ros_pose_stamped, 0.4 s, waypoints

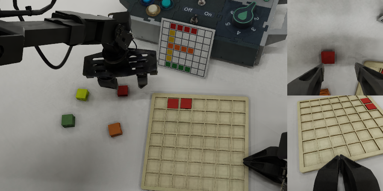R 190 -93 18, 23 81 -54, 96 -28 -1, 0. L 354 164 39, 1 0 -100, 4 -100 0, 47. Camera 0 4 729, 42 16 -89, 7 -99 -14
right_pose: {position: {x: 0.1901, y: -0.0930, z: 0.0184}, orientation: {x: -0.706, y: -0.523, z: -0.378, w: 0.291}}
right_gripper: {position: 0.0000}
left_pose: {position: {x: 0.3541, y: 0.1642, z: 0.0391}, orientation: {x: 1.000, y: 0.018, z: 0.007, w: 0.001}}
left_gripper: {position: 0.0471}

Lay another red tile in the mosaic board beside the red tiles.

right_pose: {position: {x: 0.1901, y: -0.0931, z: 0.0156}, orientation: {x: -0.708, y: -0.526, z: -0.373, w: 0.288}}
left_pose: {position: {x: 0.3540, y: 0.1852, z: 0.0289}, orientation: {x: 1.000, y: 0.026, z: 0.000, w: 0.000}}
left_gripper: {position: 0.0482}
